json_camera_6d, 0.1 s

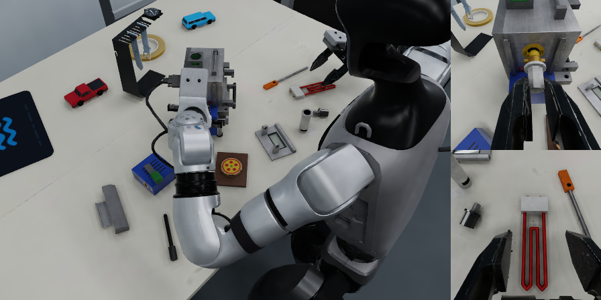R 245 -195 990, -69 62 37, -37 -74 56, 54. L -51 -91 772, 5 -39 92, 100 5 -4, 14. Camera 711, 0 -61 -79
{"right": {"position": [0.245, -0.195, 0.990], "rotation": [-0.622, -0.251, -0.742, -0.368, -0.742, 0.560], "gripper": 0.054}, "left": {"position": [-0.051, -0.091, 0.772], "rotation": [0.034, -0.918, -0.394, 0.998, 0.053, -0.037], "gripper": 0.014}}

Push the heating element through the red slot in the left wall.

{"right": {"position": [0.245, -0.195, 0.990], "rotation": [-0.623, -0.251, -0.741, -0.368, -0.742, 0.560], "gripper": 0.055}, "left": {"position": [-0.052, -0.091, 0.775], "rotation": [0.033, -0.922, -0.386, 0.998, 0.051, -0.037], "gripper": 0.000}}
